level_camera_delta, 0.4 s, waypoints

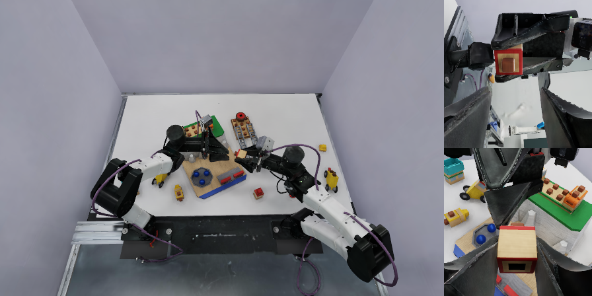R 75 709 393, -92 3 39, 38 -11 92, 31. L 23 702 397, 100 -4 -3, -4 -99 -10, 54. Camera 950, 1 86 51, 100 -1 0

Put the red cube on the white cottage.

R500500500501500500486 L510502500500498500499
